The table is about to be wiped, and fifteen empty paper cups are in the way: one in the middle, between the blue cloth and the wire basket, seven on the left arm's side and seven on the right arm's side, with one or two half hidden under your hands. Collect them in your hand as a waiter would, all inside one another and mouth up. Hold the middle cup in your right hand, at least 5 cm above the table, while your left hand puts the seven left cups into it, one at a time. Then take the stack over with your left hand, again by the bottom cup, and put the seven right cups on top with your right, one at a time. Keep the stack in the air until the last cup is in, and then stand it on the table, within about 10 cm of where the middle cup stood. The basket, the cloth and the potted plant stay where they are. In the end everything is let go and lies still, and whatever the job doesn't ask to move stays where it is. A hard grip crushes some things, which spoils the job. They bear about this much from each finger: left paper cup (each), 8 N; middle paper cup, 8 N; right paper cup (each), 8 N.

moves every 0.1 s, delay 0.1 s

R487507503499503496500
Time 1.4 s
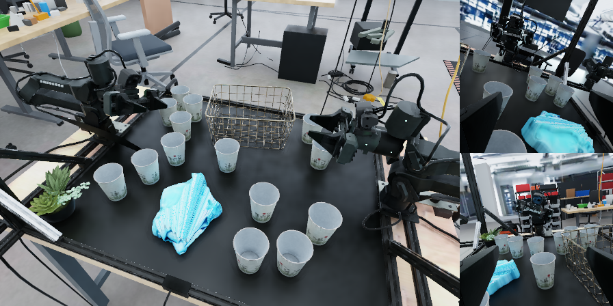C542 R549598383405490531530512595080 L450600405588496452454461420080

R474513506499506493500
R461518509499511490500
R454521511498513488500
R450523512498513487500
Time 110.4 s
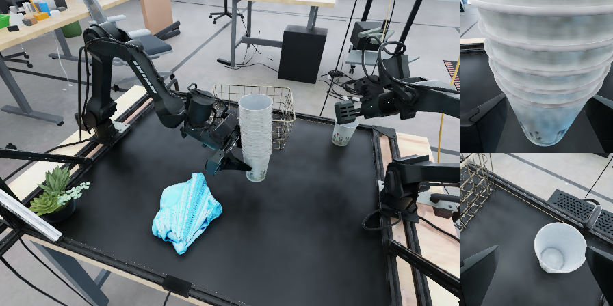C542 R593616423483566574597497524078 L517621374586528458456498410066

R514512508500506500500
R505504503
hold
hold
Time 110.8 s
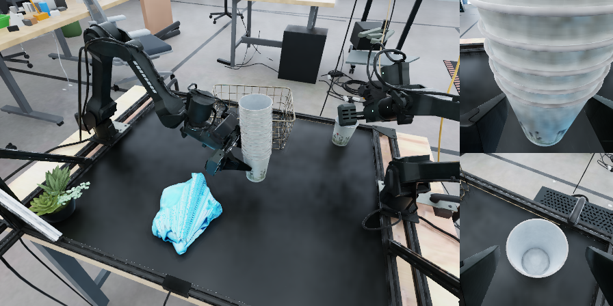C542 R599621426489565575599497516078 L517621374586528458456498410066

hold
R498508503
R495516507
R495520513
R497519519
R498512513500500500493
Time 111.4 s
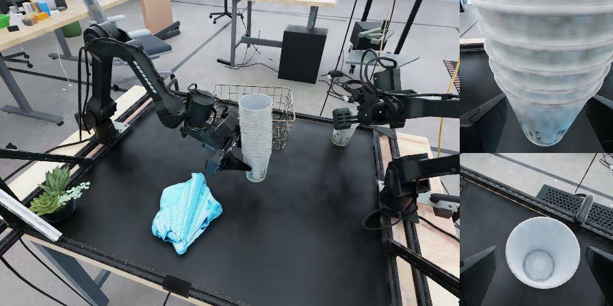C542 R597627430489566575599497517078 L517621374586528458456498410066

R499505505500500500493
R500502500
hold
hold
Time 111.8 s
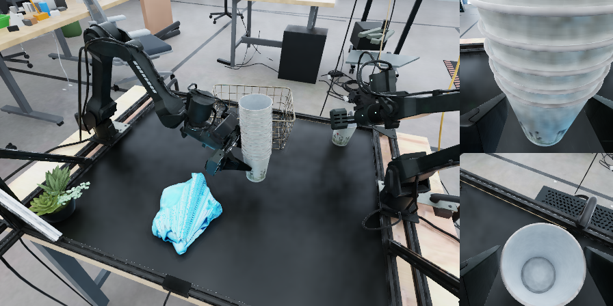C542 R597628432489565575599497517074 L517621374586528458456498410066

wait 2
R500488499
R500474499499498500500
R492454496500491500500
R485443491501484501500
R473444480501481500500
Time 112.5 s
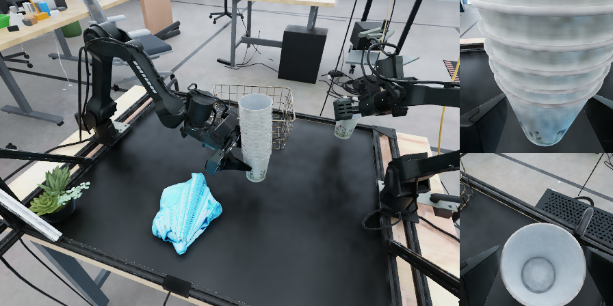C542 R595617431483566573597498524074 L517621374586528458456498410066

R466449473501482500500
R462451470501482500500
R462452469501482501500
R461452469500482501500
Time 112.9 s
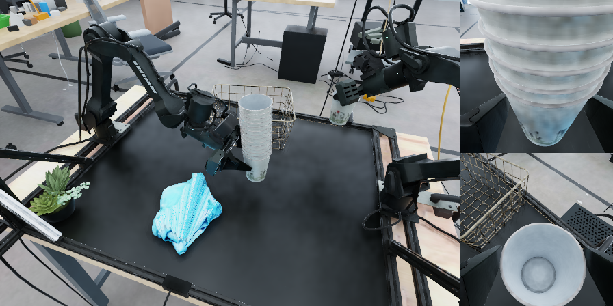C542 R581596421465566567587498549074 L517621374586528458456498410066

R461453469500482500500
R461452469501482500500
R462453469501483500500
R462453469500483501500
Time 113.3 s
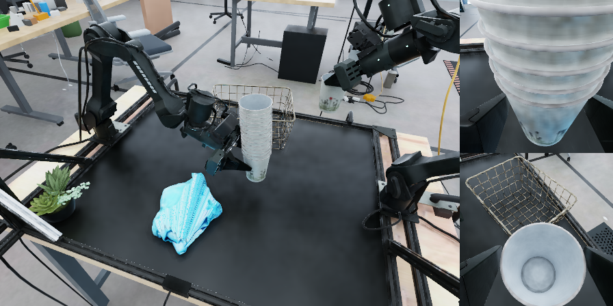C542 R565578409449566555572497569074 L517621374586528458456498410066

R462453469500482500500
R463453470500482500500
R464454470500483500500
R471463477500487501500
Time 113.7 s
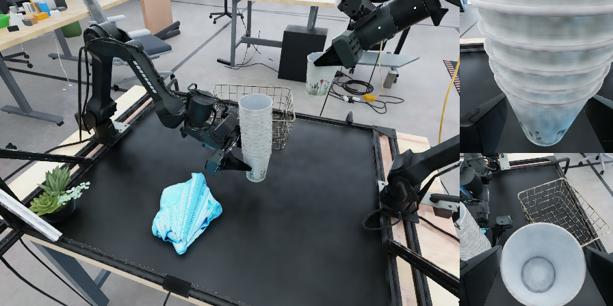C542 R550559397437566541552497585074 L517621374586528458456498410066

R477472482500490501500
R488486491500495501500
R497494496
hold
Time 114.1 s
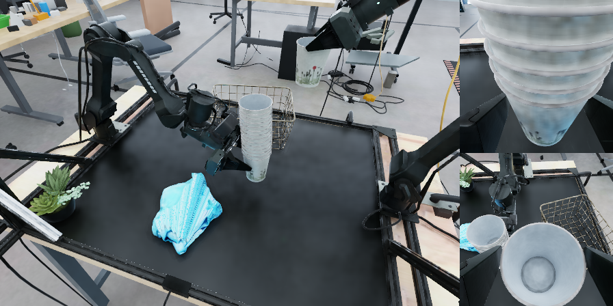C542 R542550391432566533542498591074 L517621374586528458456498410066

hold
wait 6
R487499494500497500500
R474497489500494500500
R457496480500489500500
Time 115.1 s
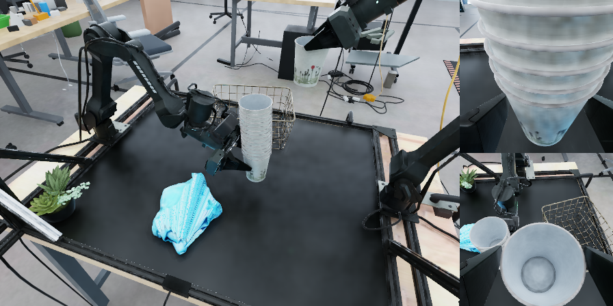C542 R539550390431565531540498592074 L517621374586528458456498410066

R447494477500487500500
R445497475500486500500
R448499477500487500500
R463513483500491500500
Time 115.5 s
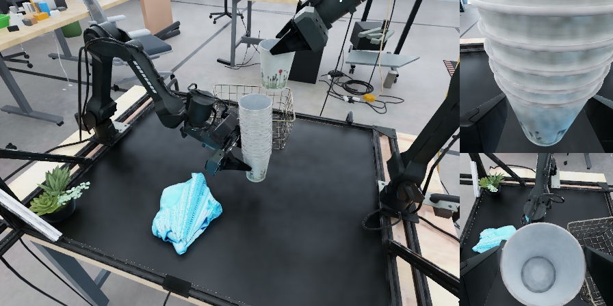C542 R519548381427566519524498597074 L517621374586528458456498410066

R476526490501495500500
R489543496
R496551498
R501545500
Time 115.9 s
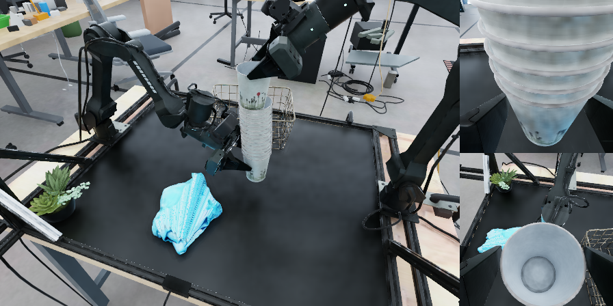C542 R510561377426566514517498599074 L517621374586528458456498410066

R500535500
R500518500500499500506
R500510500500500499506
R501502500
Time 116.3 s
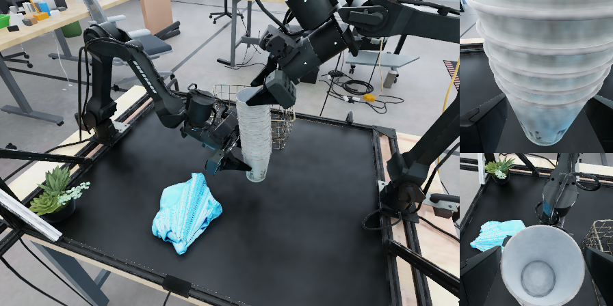C542 R510573377426566514517498599077 L517621374586528458456498410066

hold
hold
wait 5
R511493498
R523485495
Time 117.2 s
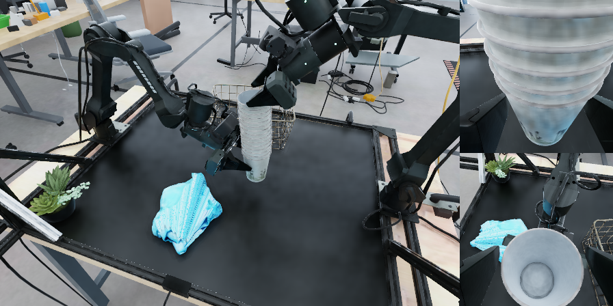C542 R511573377426566514517497599079 L517621374586528458456498410066

R540486492
R551493491
R549500492 L492501507499498500500
R541500493 L483504514500496501500
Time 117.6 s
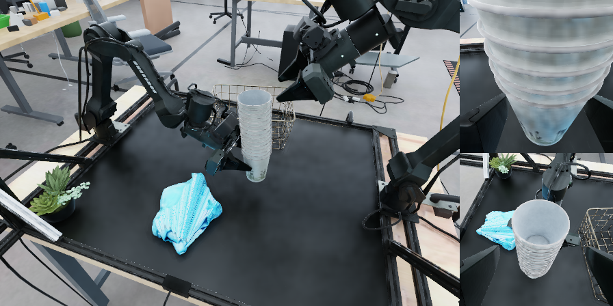C542 R527568374426566514517497599079 L517621374586528458456498410066

R522500496 L476505520500494501500
R507500498 L473505522500494500500
L472505523500493500500
L472504523500493500500
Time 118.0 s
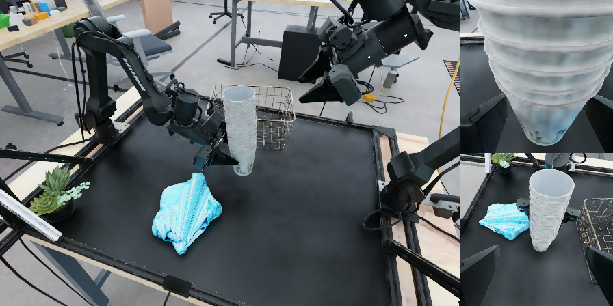C542 R535568372426566514517497599079 L507622382589529465463498407066

L472505523500493500500
L472505523500494500500
L472505523500494500500
L472505523500493500500
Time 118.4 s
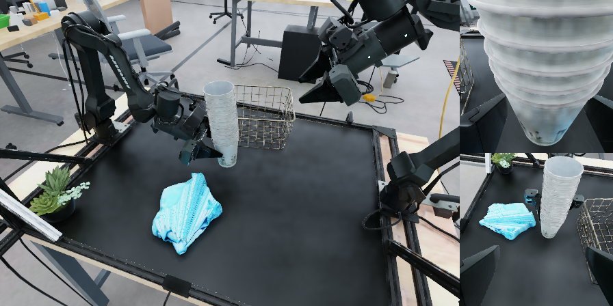C542 R535568372426566514517497599079 L496624391592529473472499404066

L473508522500492500500
L474512522500492500500
L481521516500495500500
L487527511
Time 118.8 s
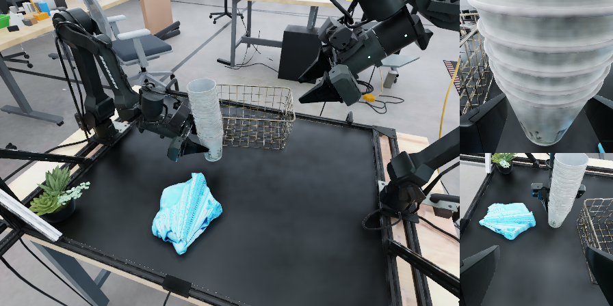C542 R535568372426566514517497599079 L486627400594529482482499402066

L494523505
L498518502
L500513500
L499511500
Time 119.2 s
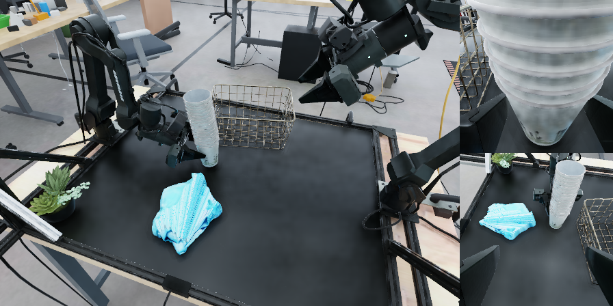C542 R535568372426566514517497599079 L483636402595528483483499401066

L499506500
L500502500
hold
hold
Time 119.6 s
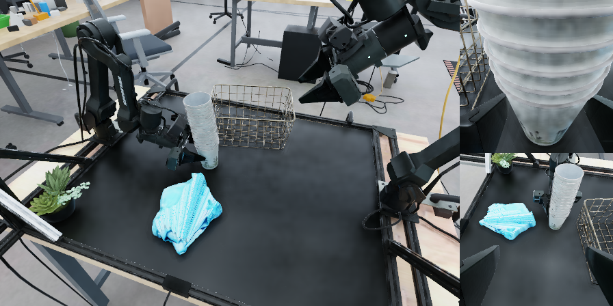C542 R535568372426566514517497599079 L483638402595528483483499401066

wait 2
L500501501500500500514
hold
L500500500500500500507
hold
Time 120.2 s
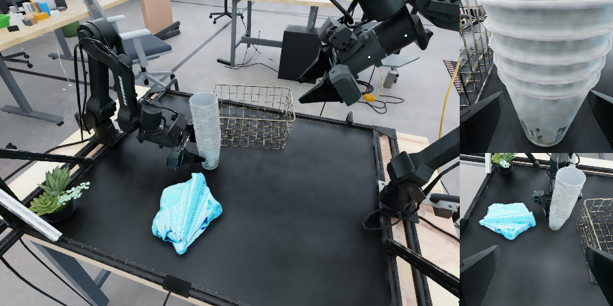C542 R535568372426566514517497599079 L483638402595528483483499401078

L490495501500500501500
L480491503500500503500
L471486505501500505500
L468482506501500506500
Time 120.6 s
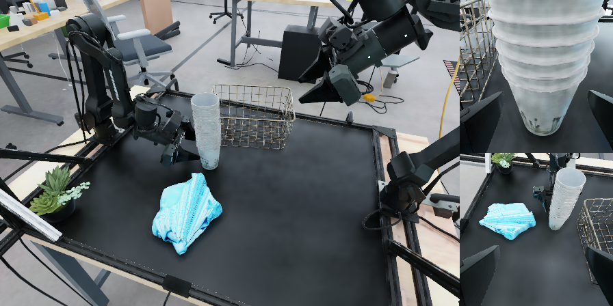C542 R535568372426566514517497599079 L478634402594530483482499402077

L467478506502500508500
L468474506502499510500
L472474505502499509500
L475476504501500508500
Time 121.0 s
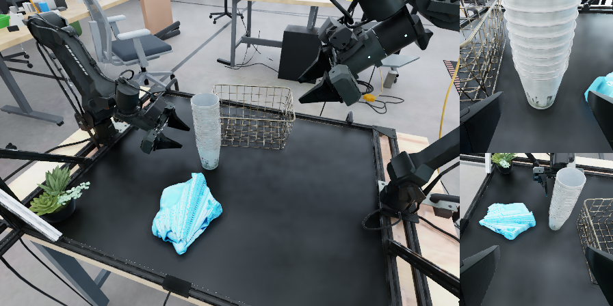C542 R535568372426566514517497599079 L466625404590541484483499401077

L486486503500500504500
L495496502
hold
hold
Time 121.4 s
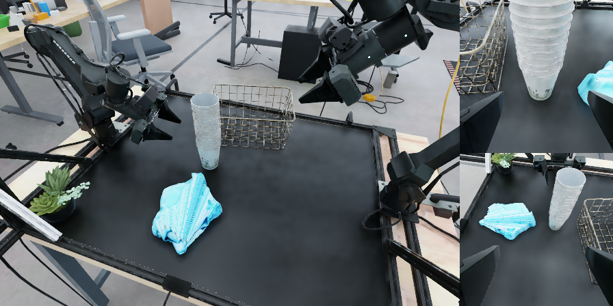C542 R535568372426566514517497599079 L461620405588545484483499401077

hold
hold
hold
hold
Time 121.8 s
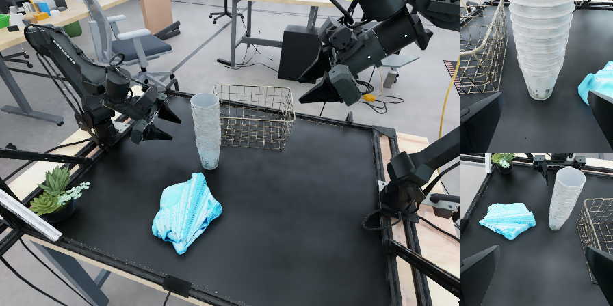C542 R535568372426566514517497599079 L461620405588545484483499401077

hold
hold
hold
hold
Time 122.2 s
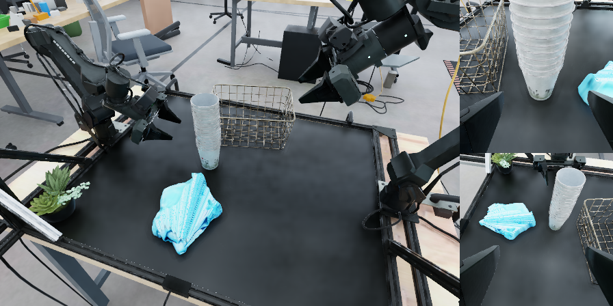C542 R535568372426566514517497599079 L461620405588545484483499401077

hold
hold
hold
hold
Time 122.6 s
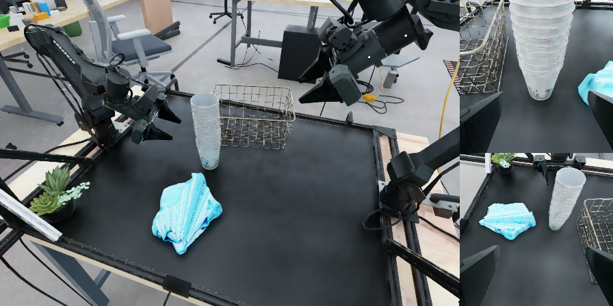C542 R535568372426566514517497599079 L461620405588545484483499401077

done
